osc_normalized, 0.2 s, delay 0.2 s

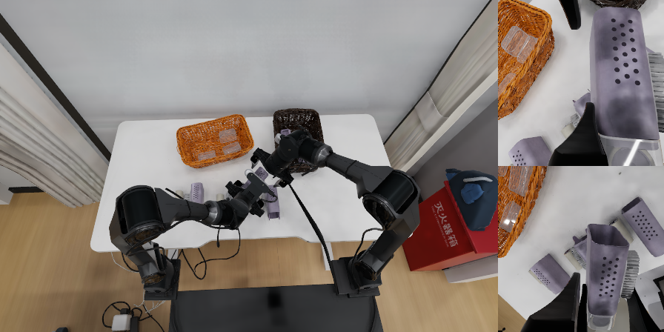R 276 -21 220, 10 28 -95, -60 -75 -28, 86. L 235 32 166, 62 -20 -76, -60 -74 -30, 65. Camera -148 47 1014, 50 -2 -87, -1 -100 1

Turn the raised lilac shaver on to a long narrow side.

[0.000, 0.000, 0.000, 0.000, 0.000, 0.000, -0.73, 0.000, 0.000, 0.000, 0.000, 0.000, 0.000, 0.51]
